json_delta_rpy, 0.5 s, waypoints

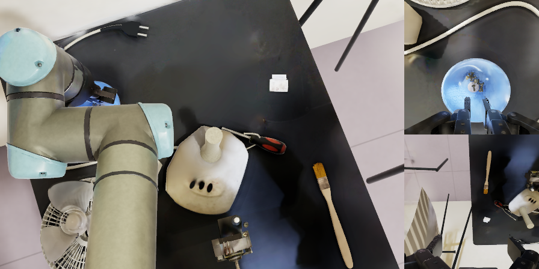R 379 -288 430, 48 -1 -88, -1 100 -1, 88. L 758 174 69, 12 -10 -99, 47 88 -3, 18. Camera 436 41 968, 21 -6 -98, -26 -97 0

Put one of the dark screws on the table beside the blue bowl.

{"left": {"position": {"x": -6.5, "y": -2.4, "z": -3.2}, "rotation": {"roll": -0.2, "pitch": -3.7, "yaw": -9.1}}}
